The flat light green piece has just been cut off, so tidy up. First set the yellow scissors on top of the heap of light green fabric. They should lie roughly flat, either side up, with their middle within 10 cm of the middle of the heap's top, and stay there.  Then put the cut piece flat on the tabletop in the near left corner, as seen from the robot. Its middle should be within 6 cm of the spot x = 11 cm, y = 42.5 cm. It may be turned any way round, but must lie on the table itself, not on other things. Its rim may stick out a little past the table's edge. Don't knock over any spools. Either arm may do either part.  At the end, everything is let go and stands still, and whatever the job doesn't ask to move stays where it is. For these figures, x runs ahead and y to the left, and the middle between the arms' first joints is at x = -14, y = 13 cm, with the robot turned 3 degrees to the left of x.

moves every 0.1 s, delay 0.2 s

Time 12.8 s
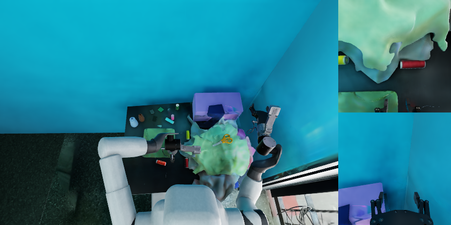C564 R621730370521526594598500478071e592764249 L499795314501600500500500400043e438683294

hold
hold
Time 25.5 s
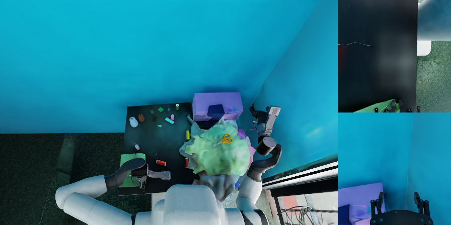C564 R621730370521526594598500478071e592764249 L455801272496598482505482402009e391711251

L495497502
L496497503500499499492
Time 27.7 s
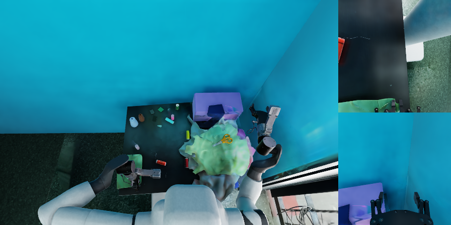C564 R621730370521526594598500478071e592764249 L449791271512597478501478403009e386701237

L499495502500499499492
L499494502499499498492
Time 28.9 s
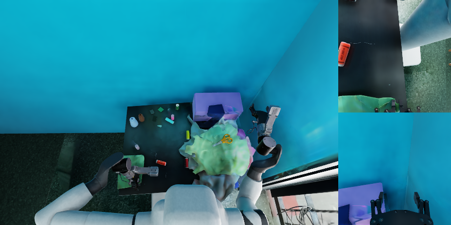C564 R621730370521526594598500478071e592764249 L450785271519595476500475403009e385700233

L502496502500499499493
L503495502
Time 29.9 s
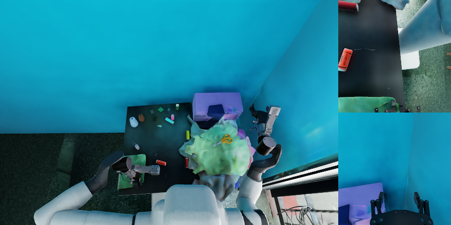C564 R621730370521526594598500478071e592764249 L454782272523594475501474403009e385698235

L503500501
L503500501
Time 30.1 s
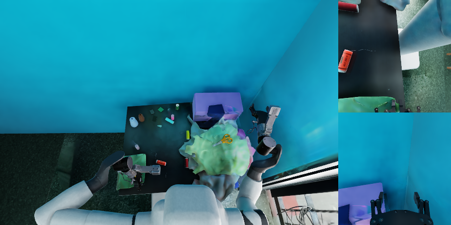C564 R621730370521526594598500478071e592764249 L455782272522594475501474403009e386698235

L504500502
L506500501
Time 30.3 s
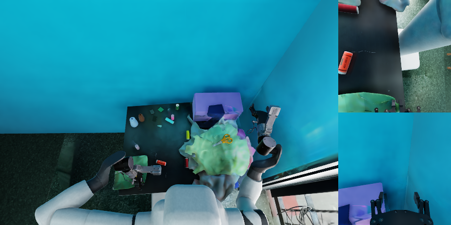C564 R621730370521526594598500478071e592764249 L456782272522594475501474403009e386698236

L503501501
hold
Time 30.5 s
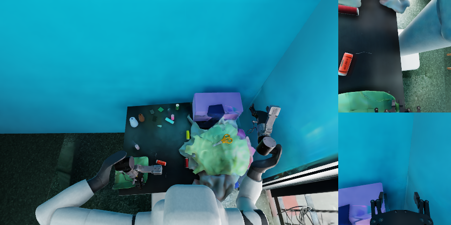C564 R621730370521526594598500478071e592764249 L457782272522594475501474403009e386698237

L499501502e501496503
L499501502e501496503
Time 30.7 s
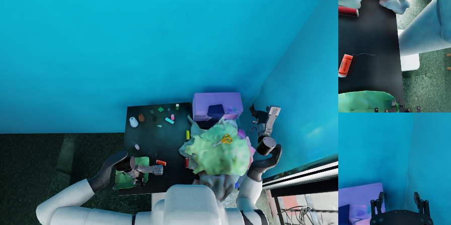C564 R621730370521526594598500478071e592764249 L458782272522594475500474403009e386697238

L498500503
L499501502
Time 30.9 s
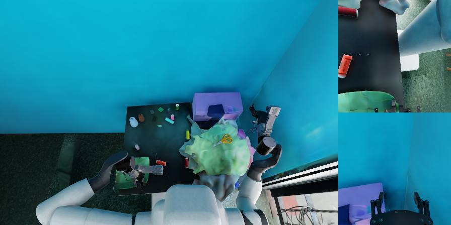C564 R621730370521526594598500478071e592764249 L458782272523594475501474403008e386697239

hold
hold
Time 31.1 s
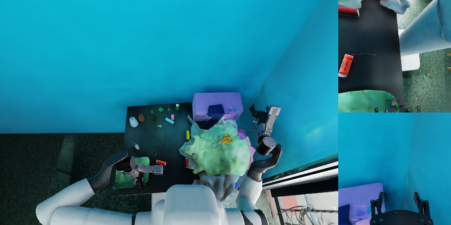C564 R621730370521526594598500478071e592764249 L458782272522594475501475403008e386697239

hold
hold
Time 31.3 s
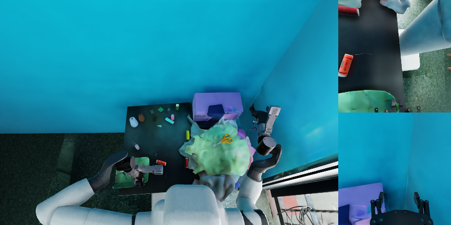C564 R621730370521526594598500478071e592764249 L458782272522594476501475403008e386697239

hold
L503506499500500502493
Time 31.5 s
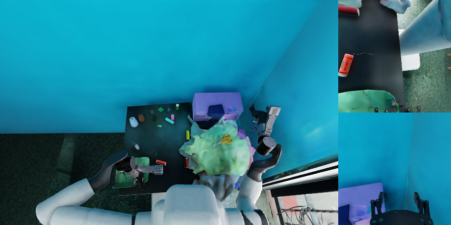C564 R621730370521526594598500478071e592764249 L458782272522594476501475403008e386697239

L505511498500501504493
L509521494500502508493
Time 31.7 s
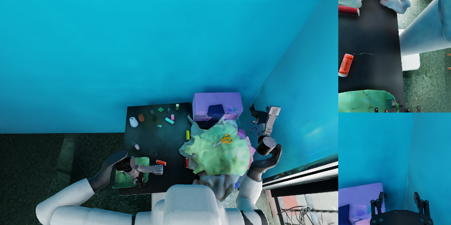C564 R621730370521526594598500478071e592764249 L458782272522595476501475403008e386696240

L512529492501502510493
L512528490501504509493
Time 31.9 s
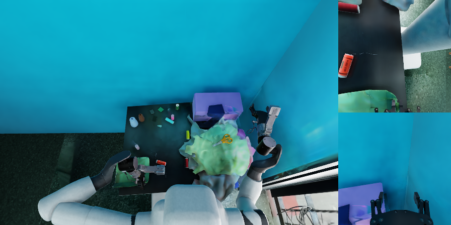C564 R621730370521526594598500478071e592764249 L459785273517596477503476403008e387697244

L510524491501504507493
L508519493500503505493
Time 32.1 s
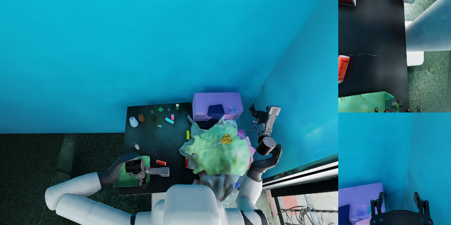C564 R621730370521526594598500478071e592764249 L461792272510597478503478403009e390698252

L505515494500502504493e512505521
L503510497500501503493e509500516
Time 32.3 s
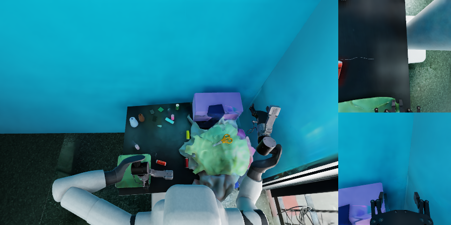C564 R621730370521526594598500478071e592764249 L463796271504598479502479402009e393700258

L501506498
L501503500
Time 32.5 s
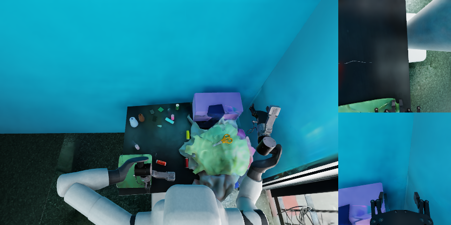C564 R621730370521526594598500478071e592764249 L464799270502598479502479402009e395701262

L501502498
L500501499
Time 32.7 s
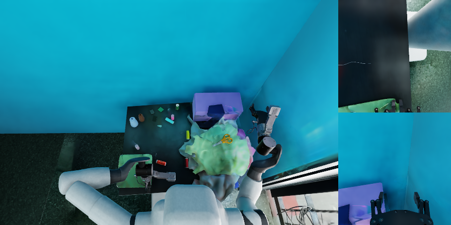C564 R621730370521526594598500478071e592764249 L464800270501598479502479402009e396701264

hold
hold
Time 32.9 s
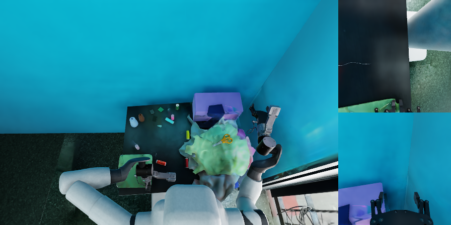C564 R621730370521526594598500478071e592764249 L464800270501598479502479402009e396701264

L500499500500500500517
L500498500500500500517
L500496500500500500513
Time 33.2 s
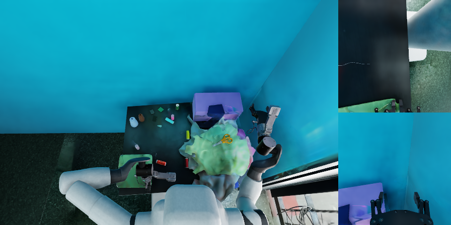C564 R621730370521526594598500478071e592764249 L464800270501598479502479402010e396701264

L500495500
L501486503499500497500e498482497
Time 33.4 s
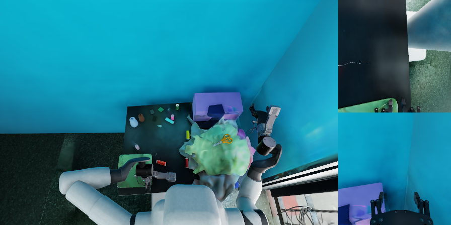C564 R621730370521526594598500478071e592764249 L464800270501598479502479402022e396701264

L501478506498500493500e494474490
L500468518500500490500
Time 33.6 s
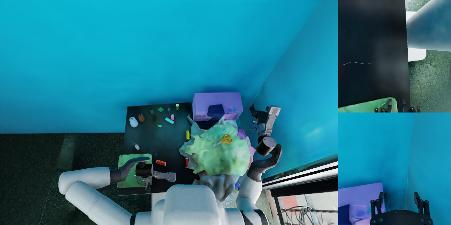C564 R621730370521526594598500478071e592764249 L464798269502598478501478402024e395700263

L501461525500499488500
L503462536504497487500
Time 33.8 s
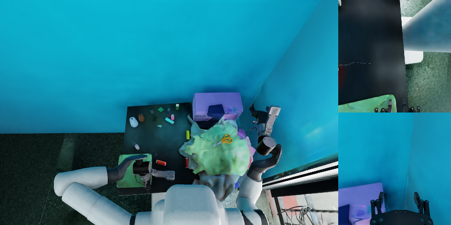C564 R621730370521526594598500478071e592764249 L465793270508597476499476403024e394695261

L505466542507496487500
L506467543508496487500
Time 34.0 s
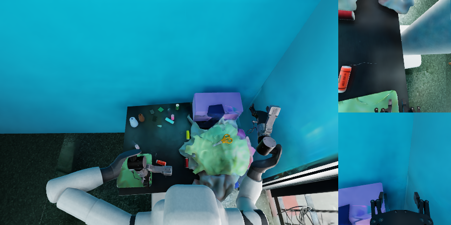C564 R621730370521526594598500478071e592764249 L465785276517596476498476403024e392691255

L506467543508496487500
L504465542507496487500
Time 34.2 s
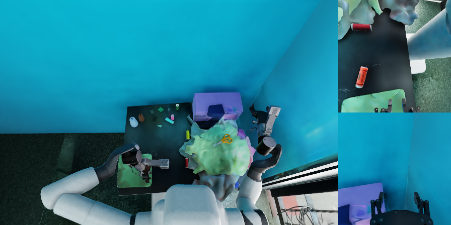C564 R621730370521526594598500478071e592764249 L467778284527595481498481402024e390690251

L503463541507496487500
L499460537507494488500
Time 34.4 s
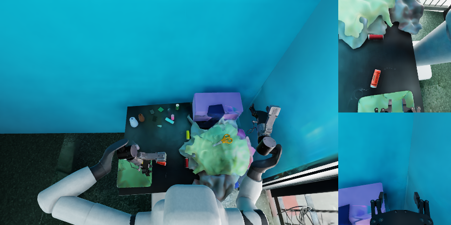C564 R621730370521526594598500478071e592764249 L468771292536592486499486401024e389690248

L495457532507492489500
L492454529507492490500
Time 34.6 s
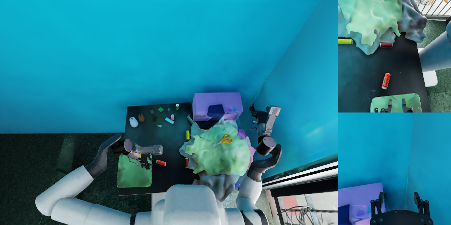C564 R621730370521526594598500478071e592764249 L468764300545589492501491400024e388690246

L491453527506492489500
L493462522505493491500
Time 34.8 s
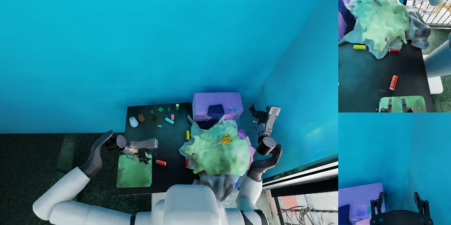C564 R621730370521526594598500478071e592764249 L467755306552586498506495400024e387690243

L493472516504495494500
L497485507502498497500
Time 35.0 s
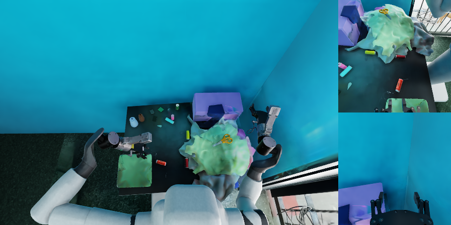C564 R621730370521526594598500478071e592764249 L466746311558581505511498401024e387690240

L499495503
hold
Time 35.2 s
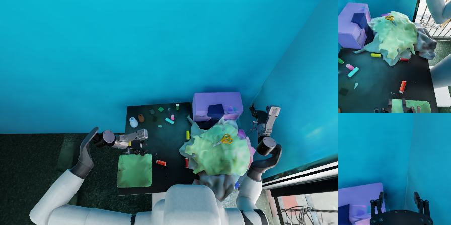C564 R621730370521526594598500478071e592764249 L464742314560579508514500401024e386691239

hold
hold
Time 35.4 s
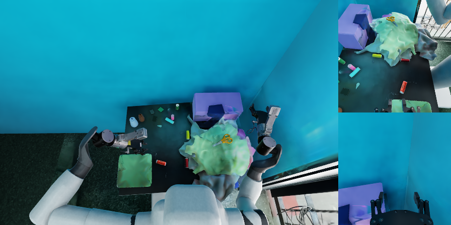C564 R621730370521526594598500478071e592764249 L464741314560579508514500401024e386691239

hold
hold
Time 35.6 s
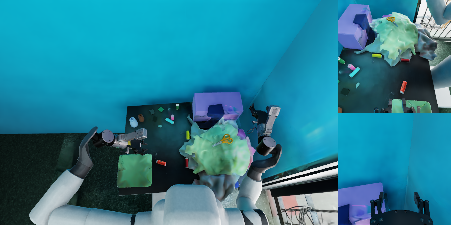C564 R621730370521526594598500478071e592764249 L464741314561579508514500401024e386691239

hold
hold
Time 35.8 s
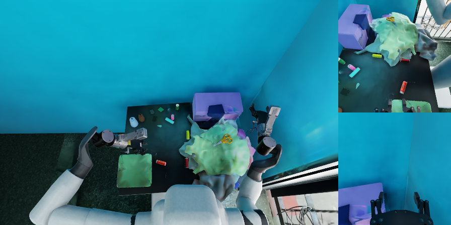C564 R621730370521526594598500478071e592764249 L464741314561579508514500401024e386691239

hold
hold
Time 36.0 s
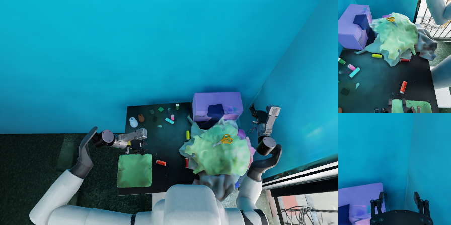C564 R621730370521526594598500478071e592764249 L464741314561579508514500401024e386691239

hold
hold
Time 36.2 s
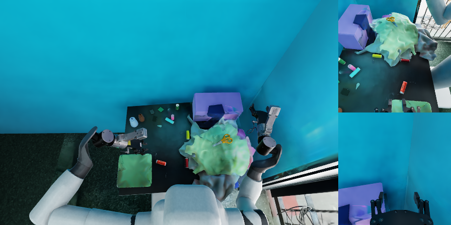C564 R621730370521526594598500478071e592764249 L464741314561579508514500401024e386691239

hold
hold
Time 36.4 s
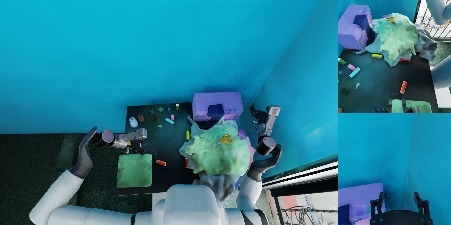C564 R621730370521526594598500478071e592764249 L464741314561579508514500401024e386691239

done
